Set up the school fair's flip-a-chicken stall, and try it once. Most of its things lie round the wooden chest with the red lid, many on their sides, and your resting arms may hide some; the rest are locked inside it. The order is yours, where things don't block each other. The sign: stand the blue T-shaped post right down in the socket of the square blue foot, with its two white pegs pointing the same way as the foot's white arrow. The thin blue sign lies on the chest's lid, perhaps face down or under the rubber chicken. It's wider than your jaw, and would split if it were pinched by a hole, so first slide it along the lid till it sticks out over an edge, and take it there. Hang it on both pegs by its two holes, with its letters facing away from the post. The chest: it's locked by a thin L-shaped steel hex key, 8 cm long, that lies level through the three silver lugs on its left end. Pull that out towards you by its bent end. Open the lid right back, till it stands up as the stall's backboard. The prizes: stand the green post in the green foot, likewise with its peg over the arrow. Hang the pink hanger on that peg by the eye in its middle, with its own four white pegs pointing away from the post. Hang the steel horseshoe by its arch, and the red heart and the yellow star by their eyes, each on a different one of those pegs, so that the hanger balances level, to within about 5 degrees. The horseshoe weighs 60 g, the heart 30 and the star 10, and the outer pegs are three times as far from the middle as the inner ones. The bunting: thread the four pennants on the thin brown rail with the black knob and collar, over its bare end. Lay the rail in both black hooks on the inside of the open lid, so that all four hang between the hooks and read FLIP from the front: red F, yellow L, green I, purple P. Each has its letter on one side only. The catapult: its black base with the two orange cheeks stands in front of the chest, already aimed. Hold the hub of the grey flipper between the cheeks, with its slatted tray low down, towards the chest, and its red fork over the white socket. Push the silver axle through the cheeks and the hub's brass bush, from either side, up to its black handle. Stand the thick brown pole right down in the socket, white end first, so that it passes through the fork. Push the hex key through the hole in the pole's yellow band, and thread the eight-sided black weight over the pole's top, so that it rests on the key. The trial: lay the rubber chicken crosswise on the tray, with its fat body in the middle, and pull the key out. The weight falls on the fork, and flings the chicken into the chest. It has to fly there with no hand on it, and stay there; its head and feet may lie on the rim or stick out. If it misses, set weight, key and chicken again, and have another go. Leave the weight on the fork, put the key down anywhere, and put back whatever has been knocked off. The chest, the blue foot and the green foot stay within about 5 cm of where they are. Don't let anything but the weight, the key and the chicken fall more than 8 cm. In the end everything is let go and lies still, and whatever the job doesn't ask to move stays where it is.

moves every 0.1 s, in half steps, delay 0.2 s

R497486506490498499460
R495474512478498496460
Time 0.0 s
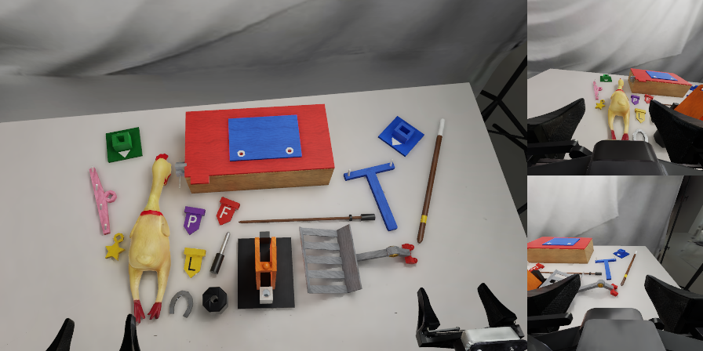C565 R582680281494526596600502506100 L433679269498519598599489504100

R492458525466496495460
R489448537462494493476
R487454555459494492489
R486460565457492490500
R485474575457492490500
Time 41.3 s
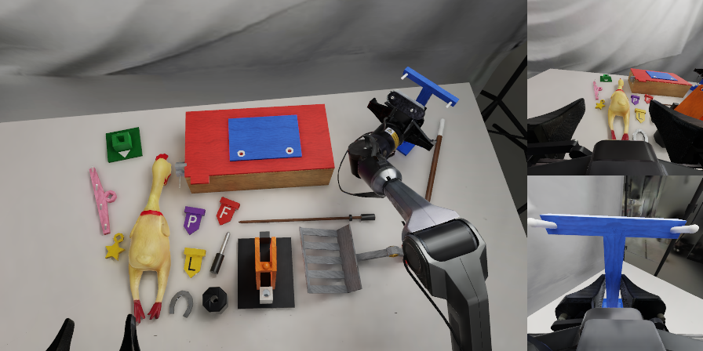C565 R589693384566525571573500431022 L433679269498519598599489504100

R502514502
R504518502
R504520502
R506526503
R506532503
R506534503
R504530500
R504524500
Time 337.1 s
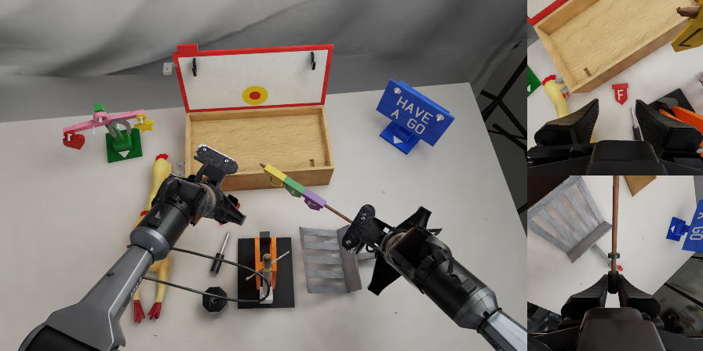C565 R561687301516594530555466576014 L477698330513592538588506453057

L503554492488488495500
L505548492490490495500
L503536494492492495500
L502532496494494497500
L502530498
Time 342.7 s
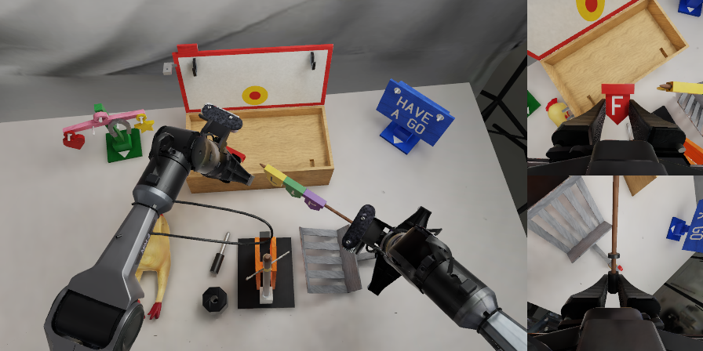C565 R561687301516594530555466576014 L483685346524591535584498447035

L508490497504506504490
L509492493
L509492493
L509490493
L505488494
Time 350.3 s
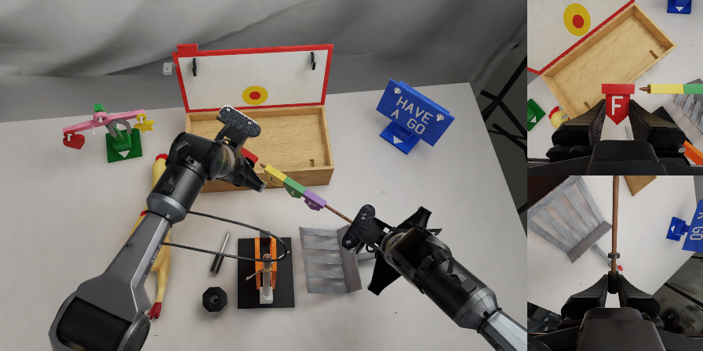C565 R561687301516594530555466576014 L489683344523589539581505441035

L498494502
L498494502
L498494500
L496494500
L496494500
L498496500
L498496500
L498496500
L496496500
L498496502
L498496500
L498496500
hold
L498498502
L498502500
L500508500
L500506500
L500506500
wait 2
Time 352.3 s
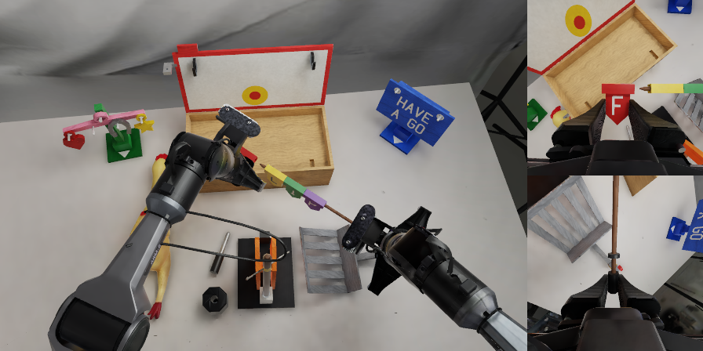C565 R561687301516594530555466576014 L488683343523589539581505441035

hold
hold
hold
hold
hold
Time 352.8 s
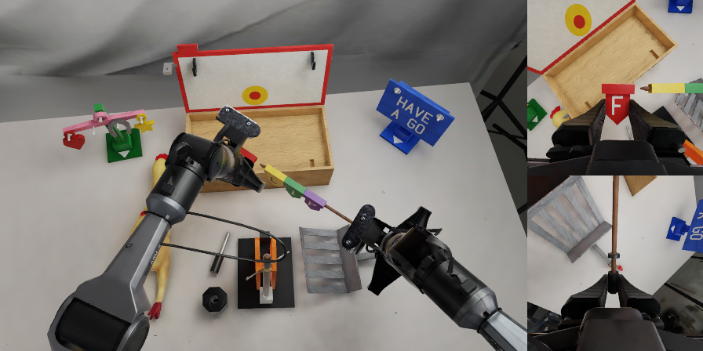C565 R561687301516594530555466576014 L488683344523589540581506442035

hold
L513502493502502500490
L525506484
L534506479
L540504475
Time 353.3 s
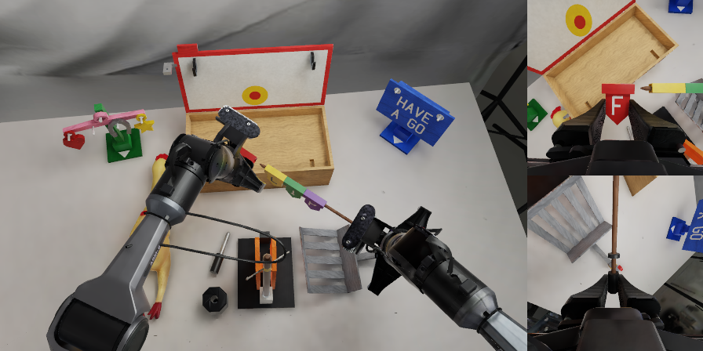C565 R561687301516594530555466576014 L489683343522589540581506441035

L538500475
L536500475
L536500475
L536498475
L538498475
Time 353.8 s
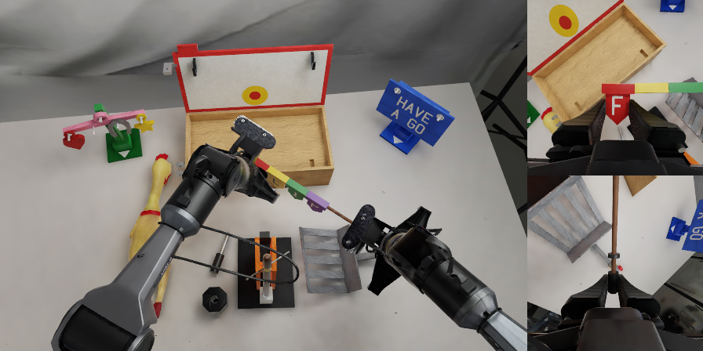C565 R560687301516594530555466576014 L496684338522589540580507441035

L538498475
L543498472500500498490
L549498466
L543496472
L547494468498506496490
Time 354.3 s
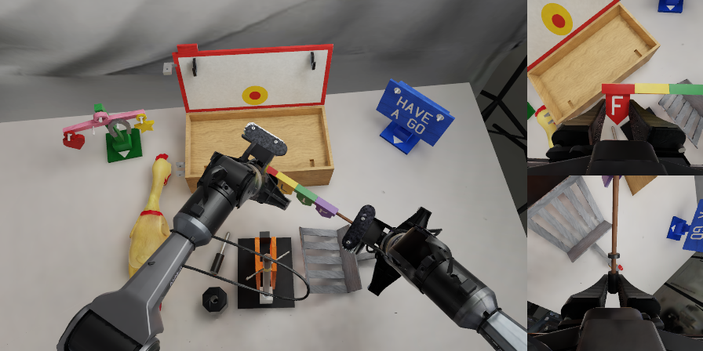C565 R561687300517594530555466576014 L499685336520589542583508444035

R496498504 L551496466498506496490
R496498504 L555496465498506496490
R494498505 L555498465498506496490
R491496507 L557498463497508494490
R489496507 L558498461497508494490
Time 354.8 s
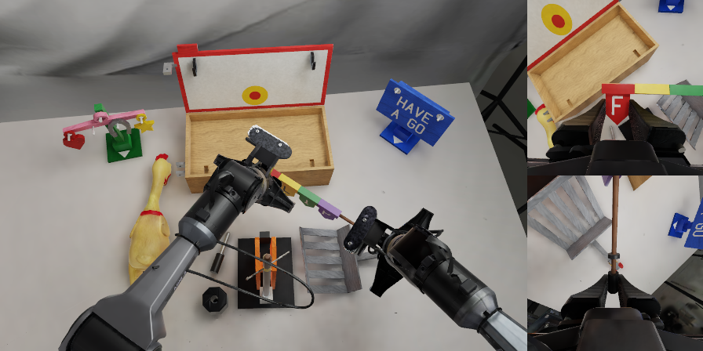C565 R562687300519594528555466576015 L501684335518588543583510445035

R487496509504498504490 L562500459497508494490
R485494509504498504490 L564500457497508494490
R483494511505498506490 L562498459497508494490
R481494512505498506490 L558500461495508494490
R479494514507498509490 L555500463495508494490
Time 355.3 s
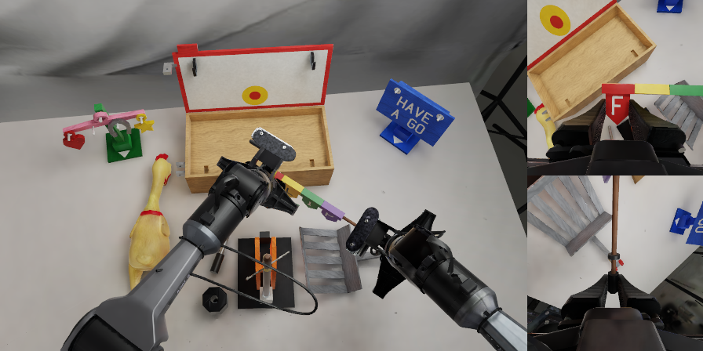C565 R564687299521594526555466576015 L502684334518588543583510445035

R479494514507498509490 L555500465495508494490
R477492516507496509490 L555500465495508494490
R477492516507496509490 L555500465497508494490
R477492516507498509490 L555500465497508494490
R477492516507498509490 L555500465495508494490
R477492516507496509490 L555500465495508494490
R477492516507496509490 L555500467495508494490
R477492516507498509490 L555500467495508492490
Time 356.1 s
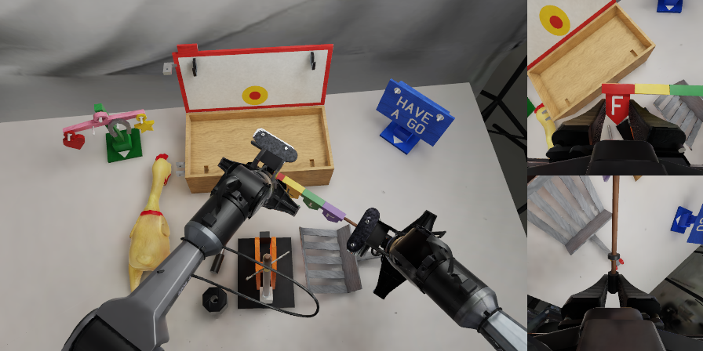C565 R564688298521594526555467576014 L502684333517588543583511445035

R477492516507498509490 L555500467497508492490
R477492516507498509490 L555500467497508492490
R477492516507498509490 L500500500500500500490
R477492516507498509490
R477492516507498509490 L506500497
R481494512505498506490 L508504495
R485494509505498506490 L513508493
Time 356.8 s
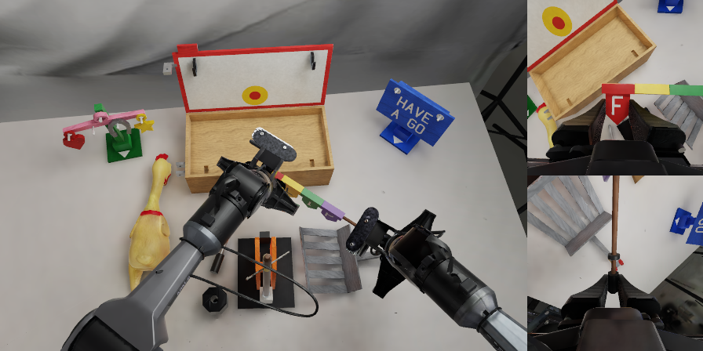C565 R563687299520594527555466576014 L501683334517588544583511446035

R489494507504498504490 L515510491
R492494505 L511510493
R494494505 L504506496498500500490
R494494505 L500504498
R494494503 L502504498
R496496504 L504508496
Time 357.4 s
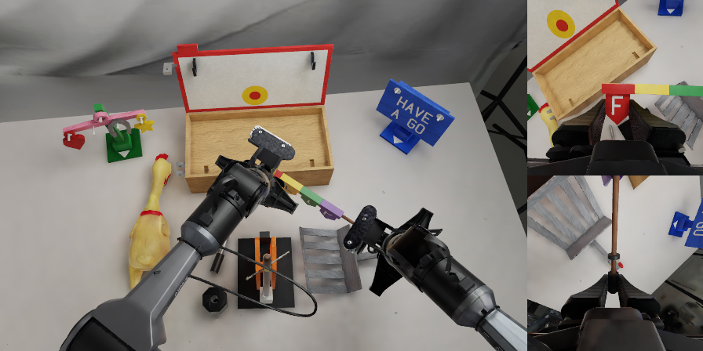C565 R562687300519594528556466576014 L501682334517588545583511446035

R496496502 L504510496
R498496502 L504510496
R498496502 L504510496
R498496502 L506510497
R498496500 L504510496
L504510496
L504510496
L504510496
L504510496
L504510496
L504508496
L504508496
L504508496
L504508496
L504508496
L492508505
L481510514
L470512523498502500490
L463510531498502498490
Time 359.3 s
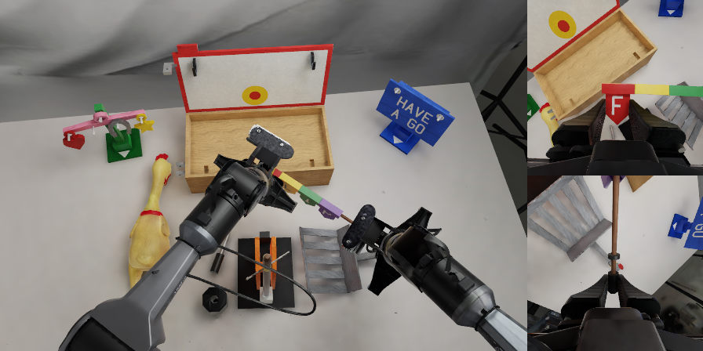C565 R561687300518594529556466576015 L501683334518588544583510446035

L459508535498502496490
R508500499 L452506540498504496490
R512502495 L459502535
R510504495 L461498531500500498490
R513506493 L461496529502500498490
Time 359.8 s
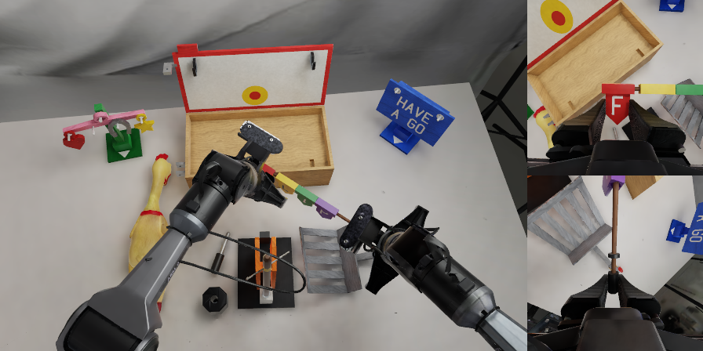C565 R559686301515594531555466576015 L497686338523589539581505442035

R513506493496502496490 L464496527
R513508493496504496490 L470492521502500498490
R513508493496504496490 L472492522502500498490
R513508493496504496490 L472492520
R515508493496504496490 L472492520500500498490
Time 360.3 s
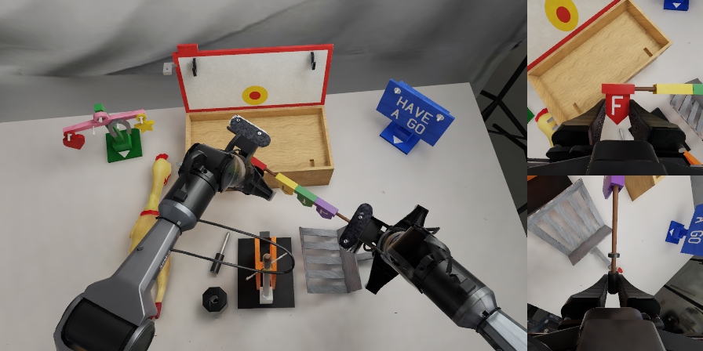C565 R559686301515594531555466576014 L493688341524589538581503441035

R515508493496504496490 L472492520
R513508493496504496490 L474492518
R513508493496504496490 L479490514
R515508493496504496490 L483488509
R515508493496504496490 L487486507
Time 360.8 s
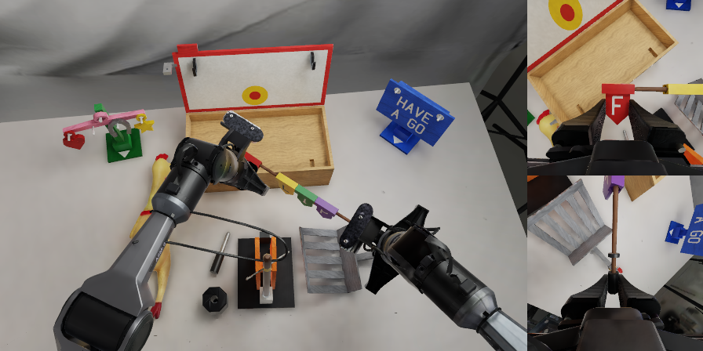C565 R559686301515594531555466576014 L490689344525589537581502441035

R515508493496504496490 L487486507
R513508493496504496490 L487486507
R513510493494504495490 L487488507
R513510493496504496490 L487488507
R513508493496502496490 L488488505
R511510493496502496490 L490486505
R511510493494502495490 L492486505
R511512493494502495490 L492486505
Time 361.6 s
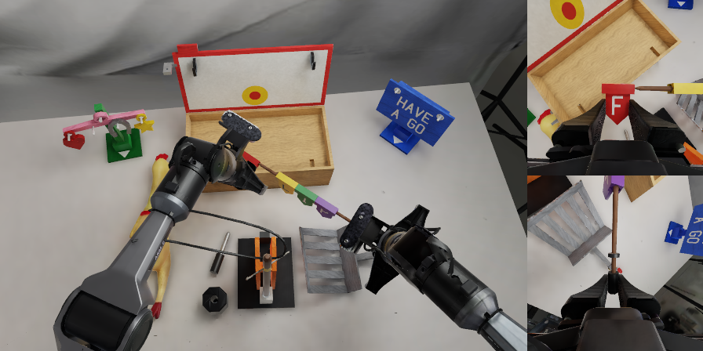C565 R559685302514594532555466576014 L490689344525589537581502441035

R513512493495502494490 L492486505
R513512493495502494490 L492486505
R513512493494502495490 L492486505
R513512493494502495490 L494486503
R513512493495502494490 L496488504
R513512493494504495490 L498488502
R513512493494502495490 L498488502
R513512493495502494490 L498488502
R513512493495502494490 L498488502
R513512491494502495490 L498488502
R513512491494502495490 L498488502
R513512493495502494490 L498490502
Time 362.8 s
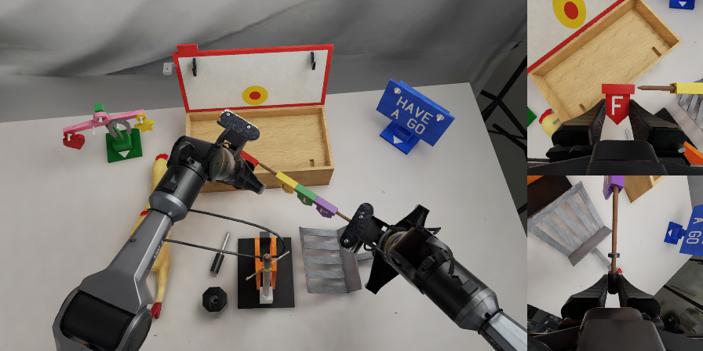C565 R559685302514594532555466576014 L489689344525589537581502441035

R513512493495502494490 L498494502
R513512491494502495490
R513512493494504495490
R513512493495502494490 L495490506500502498490
R513512493495502494490 L493484511500502496490
R513512491494502495490 L493488509
